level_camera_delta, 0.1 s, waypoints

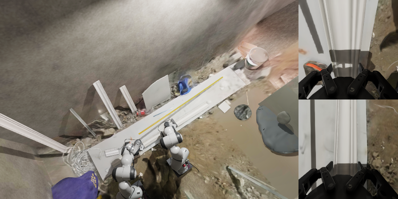R 205 2358 591, 20 97 13, 54 0 -84, 88. L -266 2341 291, -24 96 -16, 53 -1 -85, 88. Camera 2371, -3 92 39, 100 3 0

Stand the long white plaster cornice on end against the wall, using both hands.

R500499499499500501460 L499499501499499500460
